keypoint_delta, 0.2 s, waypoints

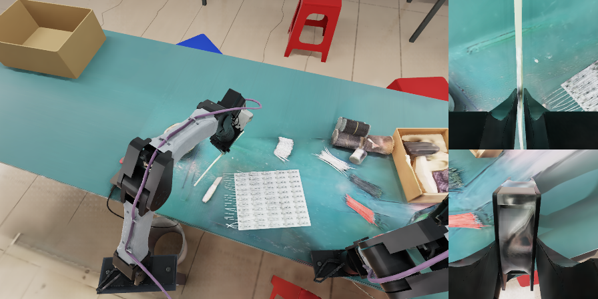R 559 679 146, 27 92 29, 71 1 -71, 40. L -10 756 419, 20 95 22, 77 -1 -64, 7. Camera 815, -1 87 49, 100 2 0

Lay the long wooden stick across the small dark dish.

R500500500529500472472499528 L501495499495499507506499498
